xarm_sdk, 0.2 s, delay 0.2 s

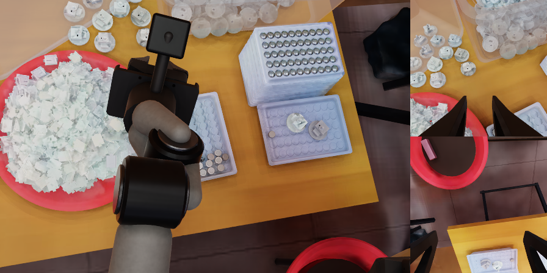R 312 -174 160, 0 4 -100, 1 100 4, 90. L 605 114 107, 75 -16 -64, -21 -98 -1, 26. Camera 368 183 710, 22 -21 -95, -4 -98 20
right.set_servo_cartesian([312.0, -173.9, 160.0, 178.0, 0.2, 179.4])
right.set_gripper_position(846)
left.set_servo_cartesian([605.3, 114.4, 107.0, -179.4, -50.3, -12.5])
left.set_gripper_position(247)

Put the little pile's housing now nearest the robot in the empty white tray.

right.set_gripper_position(845)
left.set_servo_cartesian([636.7, 153.7, 89.1, -179.6, -50.7, -8.6])
left.set_gripper_position(261)
